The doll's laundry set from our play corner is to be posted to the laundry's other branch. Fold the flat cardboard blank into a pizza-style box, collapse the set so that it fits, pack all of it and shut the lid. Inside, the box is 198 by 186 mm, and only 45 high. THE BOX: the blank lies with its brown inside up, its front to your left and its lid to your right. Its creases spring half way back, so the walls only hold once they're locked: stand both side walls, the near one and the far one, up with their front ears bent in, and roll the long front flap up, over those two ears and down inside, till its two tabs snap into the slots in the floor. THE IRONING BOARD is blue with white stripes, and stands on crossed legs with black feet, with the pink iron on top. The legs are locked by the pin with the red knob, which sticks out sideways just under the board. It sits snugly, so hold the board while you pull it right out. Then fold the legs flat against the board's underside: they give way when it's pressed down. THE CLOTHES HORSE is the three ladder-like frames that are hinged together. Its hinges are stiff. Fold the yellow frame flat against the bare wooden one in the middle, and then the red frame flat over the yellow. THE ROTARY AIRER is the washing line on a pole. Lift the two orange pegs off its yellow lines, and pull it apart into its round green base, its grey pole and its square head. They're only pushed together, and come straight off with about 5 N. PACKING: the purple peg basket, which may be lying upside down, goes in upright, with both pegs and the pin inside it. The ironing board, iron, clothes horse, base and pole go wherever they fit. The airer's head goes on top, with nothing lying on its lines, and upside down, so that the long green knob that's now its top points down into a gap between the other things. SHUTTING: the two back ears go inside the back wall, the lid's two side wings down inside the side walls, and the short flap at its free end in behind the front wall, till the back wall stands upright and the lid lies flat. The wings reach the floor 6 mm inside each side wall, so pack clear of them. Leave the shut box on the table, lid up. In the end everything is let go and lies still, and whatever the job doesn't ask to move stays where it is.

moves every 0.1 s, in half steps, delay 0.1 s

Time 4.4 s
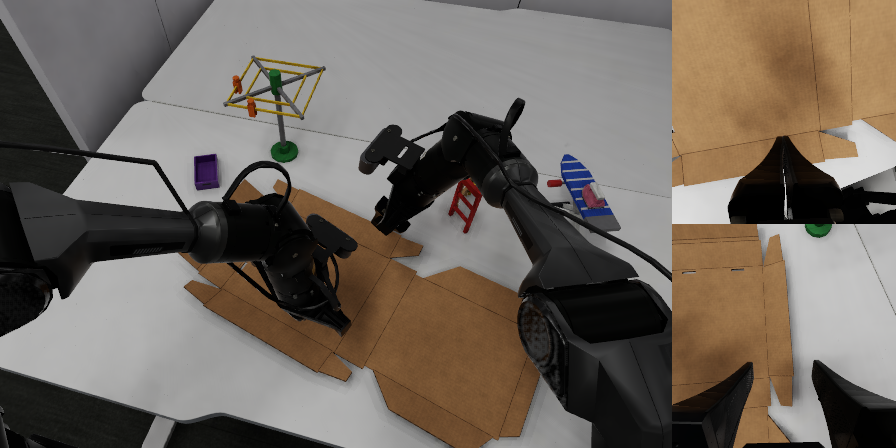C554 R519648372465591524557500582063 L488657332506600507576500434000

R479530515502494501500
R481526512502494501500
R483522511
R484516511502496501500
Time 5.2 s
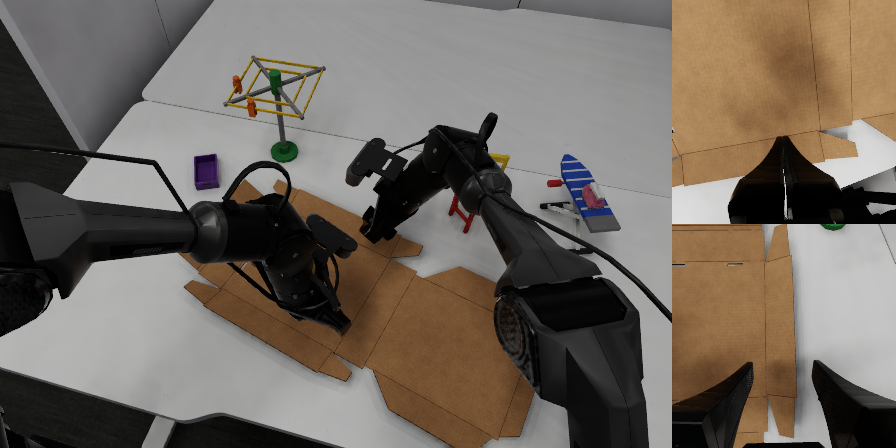C554 R515657374465591523553500585063 L488657332506600507576500434000

R490510501
R492504500
R494500502
R496498501
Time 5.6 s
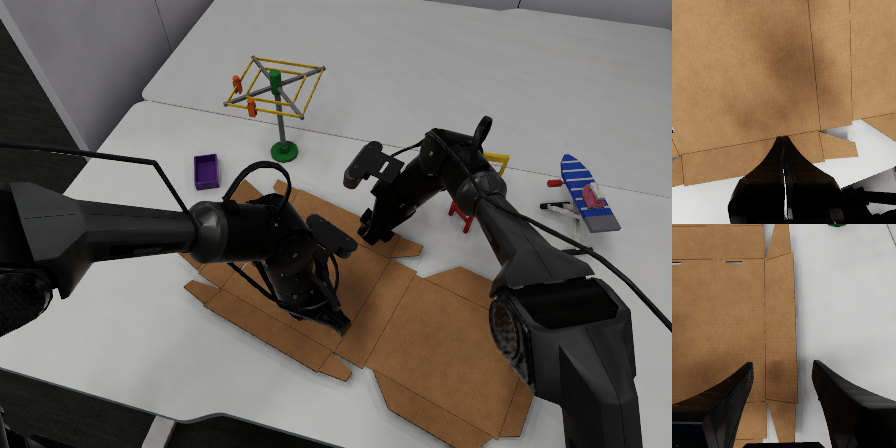C554 R514658375465591522553500585063 L488657332506600507576500434000

R496498501
R496498501
R496498501
hold
hold
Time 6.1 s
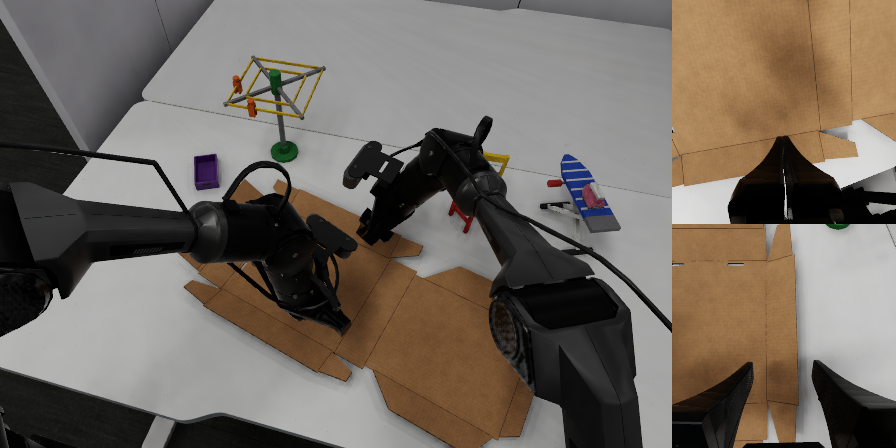C554 R513658375464591522552500585063 L488657332506600507576500434000

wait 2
R501520504500498500492 L500520500
R500540508500498500492 L500540500
R501556510500498500491 L498556499
R503560511500500500494 L492564494
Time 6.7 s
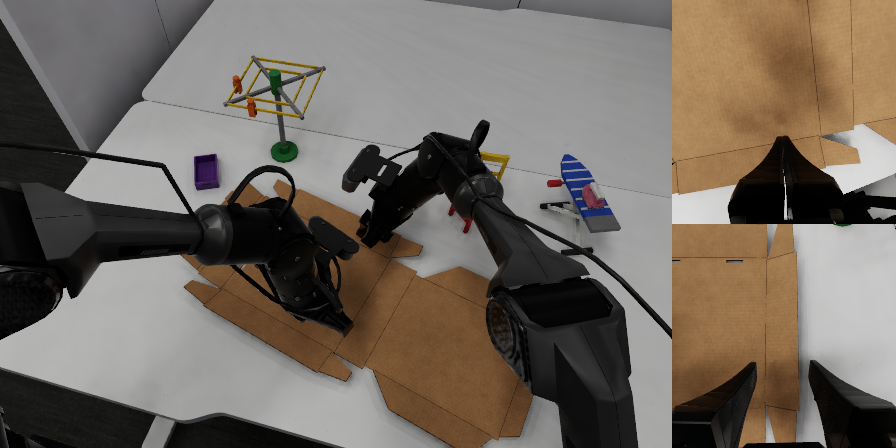C554 R513660375463591521551500586055 L489659333506600507575500434000

R501538502 L490560495
R496516495 L492554494
R495502489 L493534496
R495496489 L493518496
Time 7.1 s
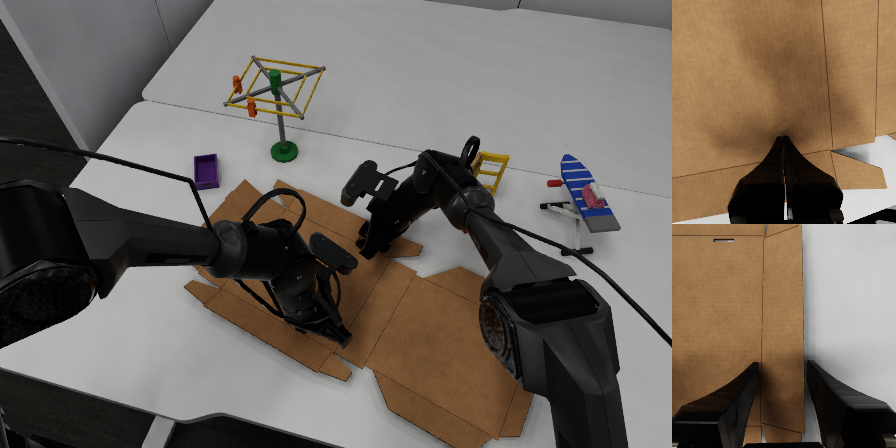C554 R513669375463591521551501586050 L489668332506600507575500434000

R495488489 L492516494
R495484491 L492516494
R496478493502500499492 L493516496
R495474491500500500492 L493516496
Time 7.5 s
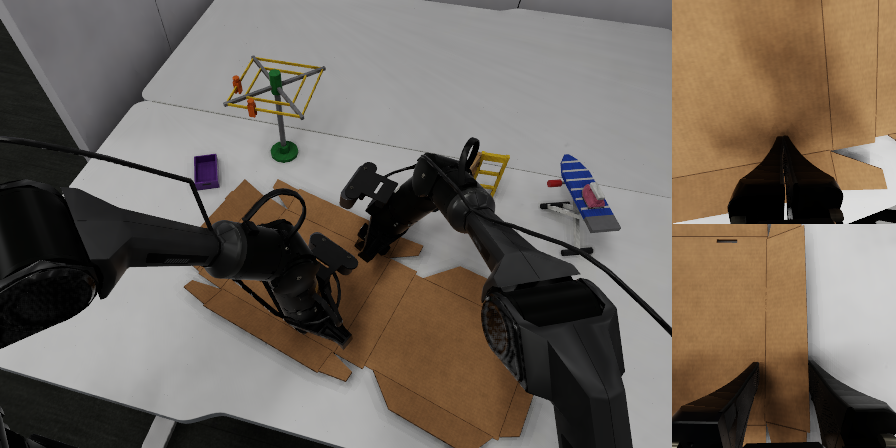C554 R512668374463590522552500586048 L489668332506600507575500434000

R492474488500498500487 L492516494
R491478484498498501491 L492516494
R489482478498498501487 L493516496
R486488473496498499491 L493516496
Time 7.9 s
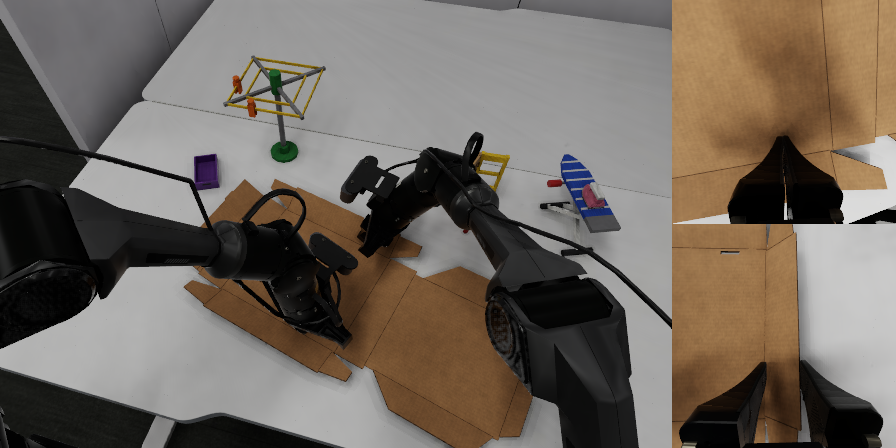C554 R512665374463590524552498585033 L489668332507600507575500434000

R482494468494498500487 L493516496
R480498466494498500491 L493516496
R480504468494498500495 L492516494
R480514468492496500494 L493516496
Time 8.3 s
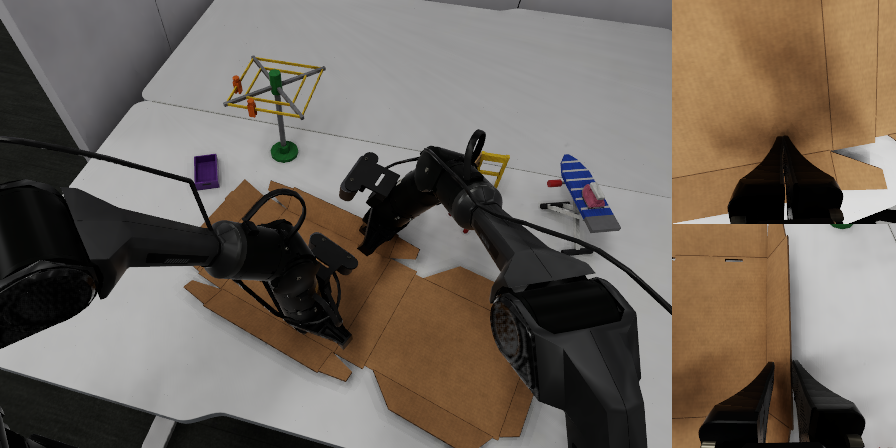C554 R512662374463589527552496585019 L489668332507600507575500434000

R483520470492496500495 L493516496
R483522472490496501494 L493516496
R486520473491496498500 L493516496
R489514476491498498500 L493516496
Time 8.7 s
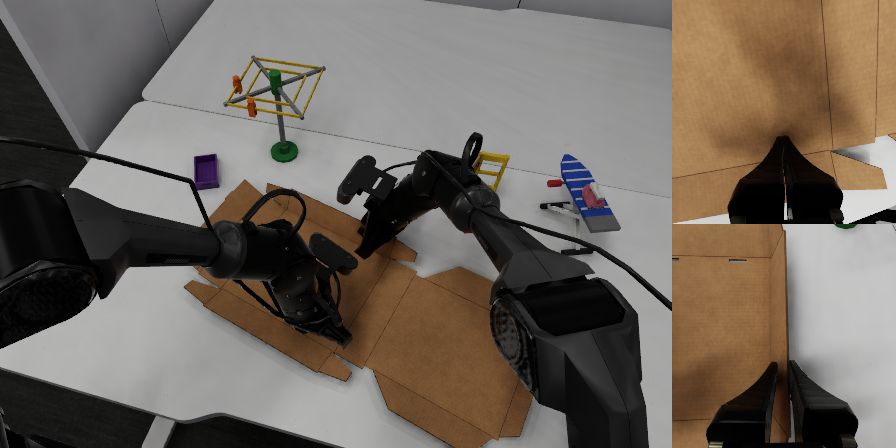C554 R511663373463589527553496585012 L489668332507600507575500434000

R491514478491498498500 L493516496
R495512483492498500488 L492516494
R496512487492496500489 L492516494
R500512492 L490516495
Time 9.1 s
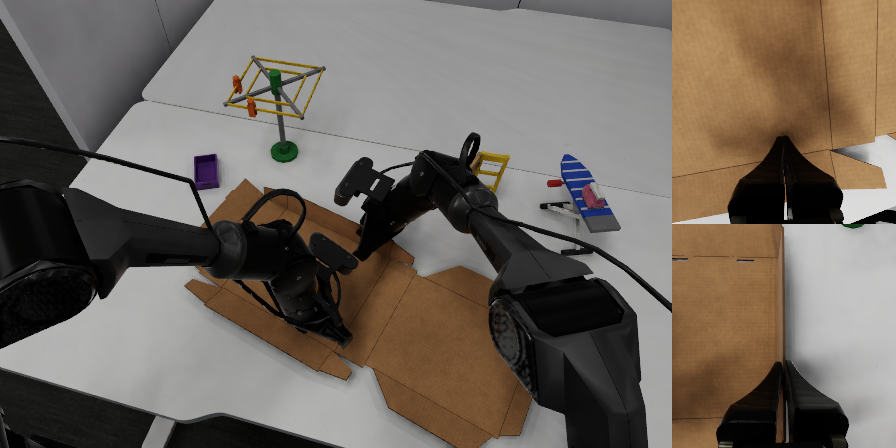C554 R510663371462589524551499586004 L489668333507599508575500434000

R506512498 L490516495
R506512498 L490516495
R506512498 L490514495
R506512498 L490516495
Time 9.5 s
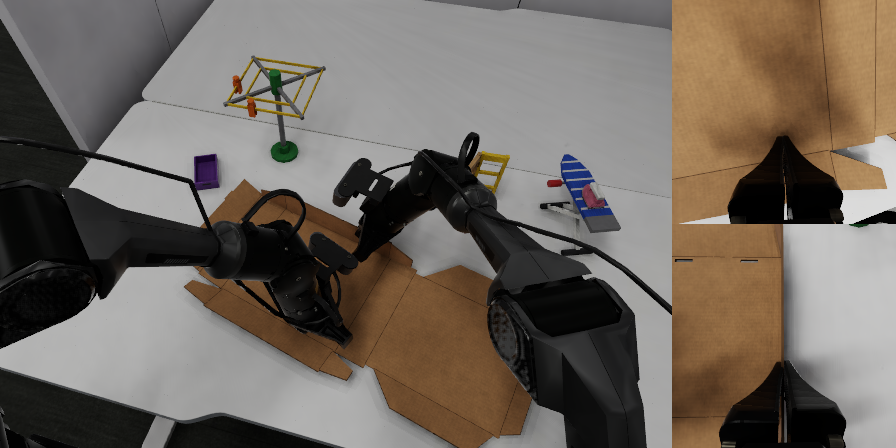C554 R509663371462590523551500586003 L489668333507599508575500434000

R505512496 L490516495
R505510496 L489514493
R503510497 L489516493
R501510498 L489516493
R501510496 L489514493
R501508496 L489516493
R503508497 L489516493
R501508498 L490516495
R501508498 L489516493
R501506498 L489516493
R501506498 L489516493
R501506498 L489516493
R499506498 L490514495
R499506498 L489514493
R499506498 L489516493
R501506498 L489516493
R501506498 L489516493
R501506498 L490514495
R500502500 L488486493
R500500500 L486456494
R499498502 L485440492
R493498492499492498498 L474436491497508505514
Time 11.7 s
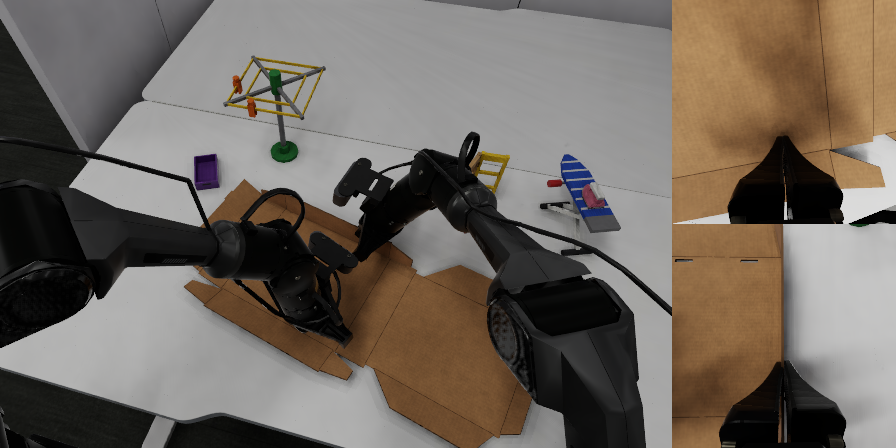C554 R509663371462590522551500586003 L489667332507599508576500434000

R489500478499486498498 L471442492499514504506
R487500470499478498498 L453460491502526506500
R482500461499472498498 L433476485503536510500
R481502456499470498498 L420486484503542511507
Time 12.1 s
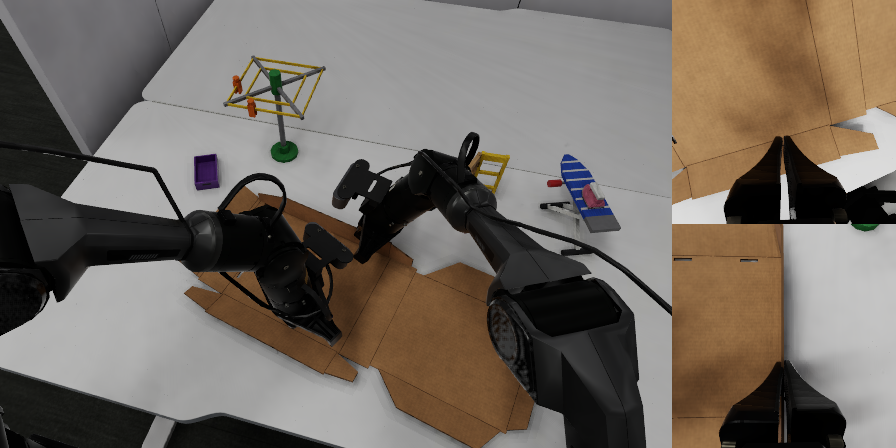C554 R509663370461590522547499588003 L487660331507599508570501429003

R479502450496472499498 L419488487503544511508
R481502458494480500498 L424488491504544507508
R483500465492488500498 L427488493506546507505
R486500469492494500498 L426488491506546507506
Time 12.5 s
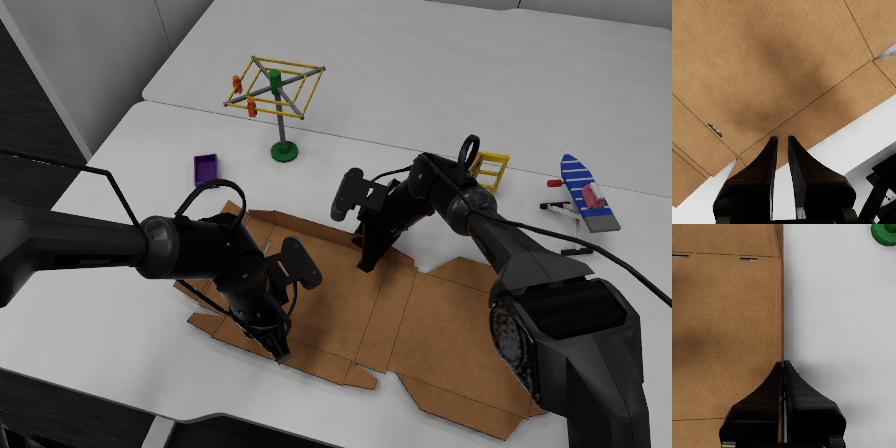C554 R508663367460589520535495593003 L474660328502600507552505414012

R486500469490494501498 L426488491506546507505
R487500470490494501498 L426490491506546507506
R488500472490494501498 L426490491506546507500
R488500474492496500498 L431490491506542507506
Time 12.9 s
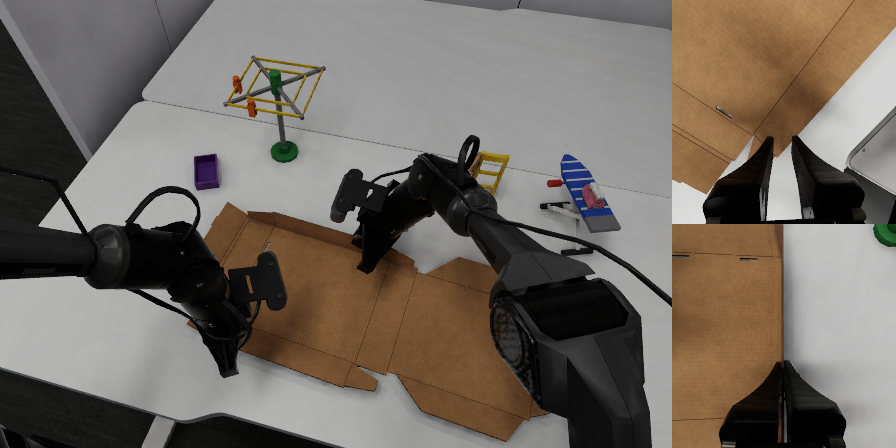C554 R507663366460590519534496594003 L460660325500600509525509403021

R490500480494496502498 L439490493506538507505
R492500488 L450492494506530505500
R496500493 L468492497503520503500
R496500495 L472492498502516501500
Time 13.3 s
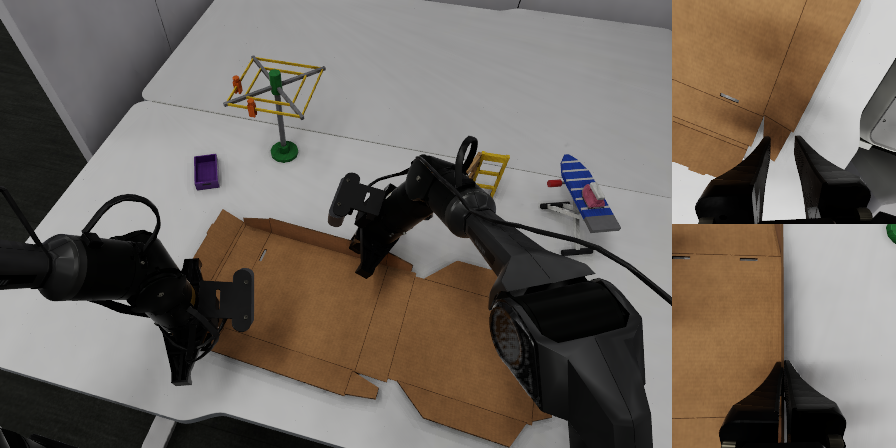C554 R506663364459590516533497594003 L451660323499599512504512401026

R496500495 L474490497502514501500
R496500495 L474492497502514501500
R496500495 L474492497503512503500
R497500497 L476492497503512503500
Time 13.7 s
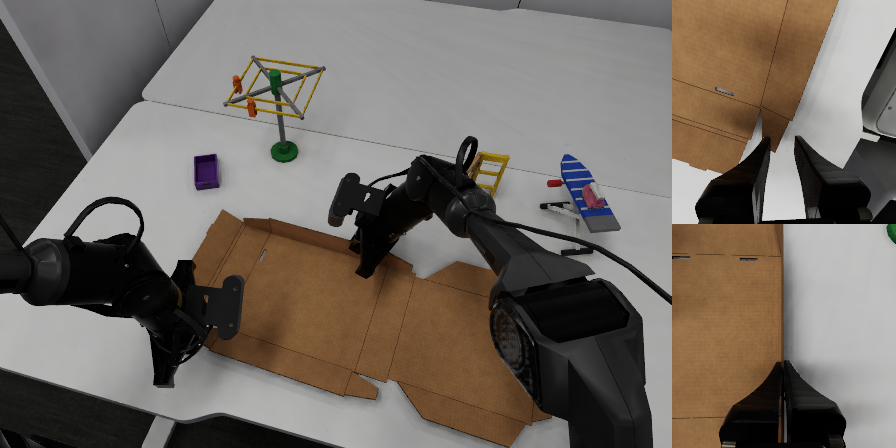C554 R506663364459590516533498594003 L448660323499599512497512401026

L476492497502512501500
L476492497501510502500
L480492497501508502500
L487492498
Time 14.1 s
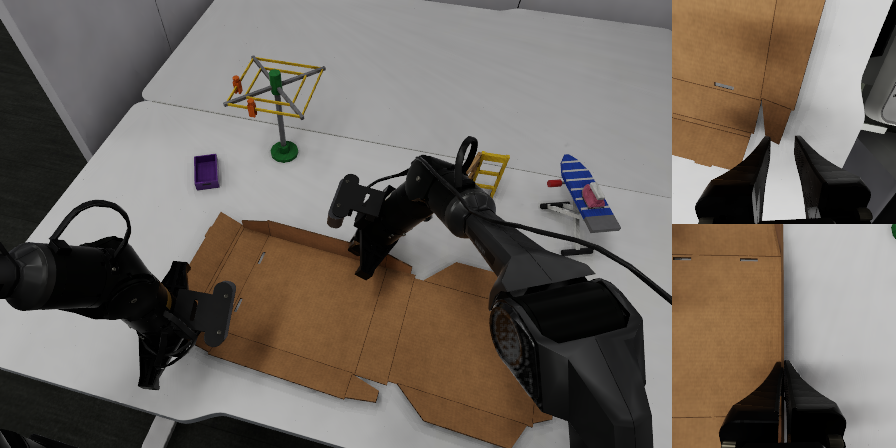C554 R506663363459590515532499595003 L445660322499599513489513401026

L491492498
L493494498
L494494500
L493494498
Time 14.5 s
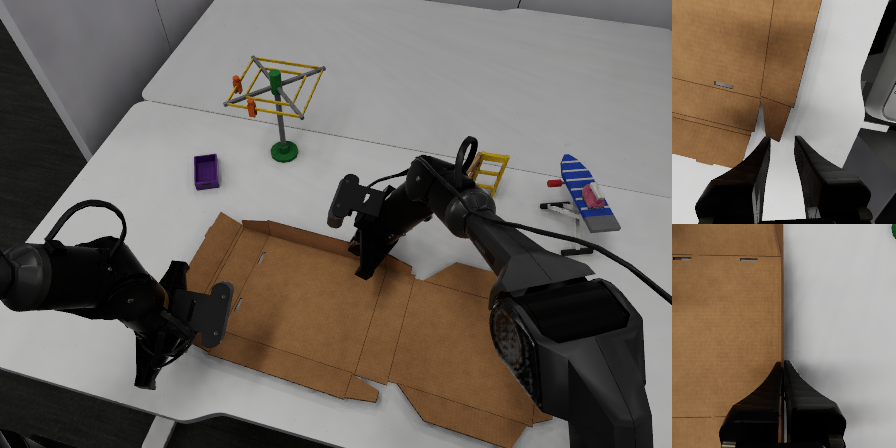C554 R506663363459590515532499595003 L445659322499599514488514402026

L493496498
L495498497
L497500497
L497502497
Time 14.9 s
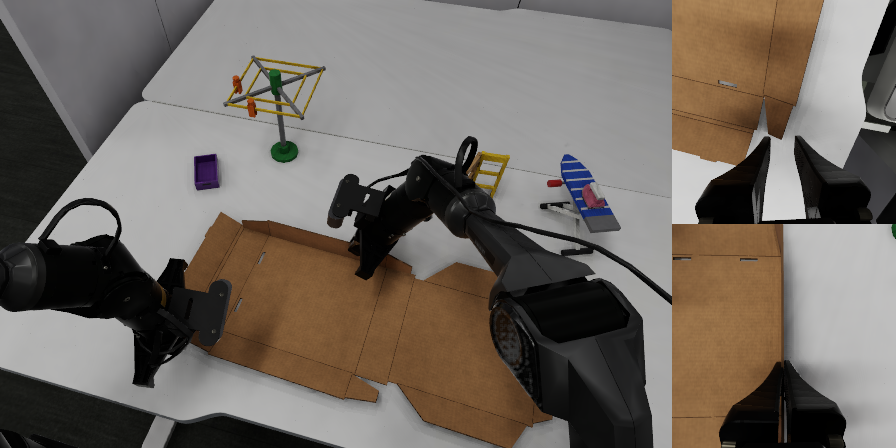C554 R506663363459590515532499595003 L444659323500599515488514402026

hold
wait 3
L501518502
L499536504
L500552506
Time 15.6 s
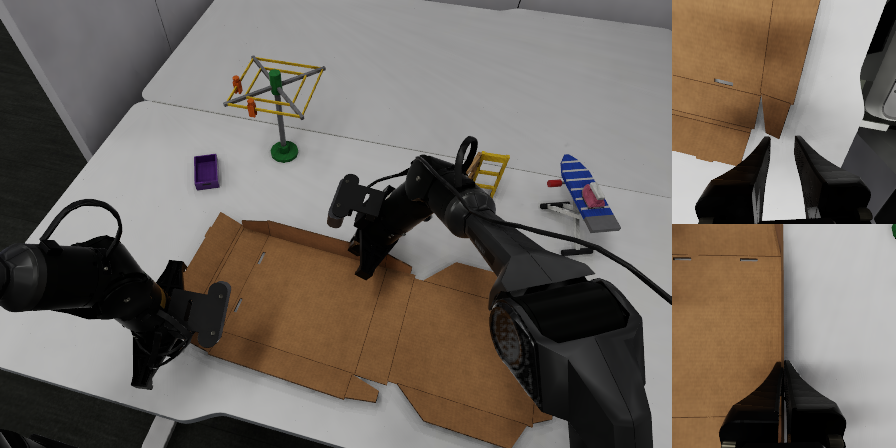C554 R506663363459590515532499595003 L443660322499599513488513402026

L504556513
L508536512
L507518510
L510506520503498497500
